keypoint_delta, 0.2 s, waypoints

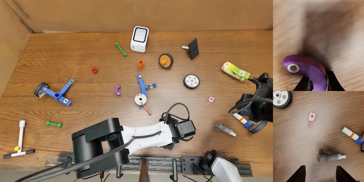R 350 520 149, 9 94 32, 96 1 -28, 37. L 79 734 59, -1 100 0, 87 1 -49, 19. Camera 748, -4 92 38, 100 5 0

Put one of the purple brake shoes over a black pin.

R500500500496500501504500498 L498486506484499510517499491
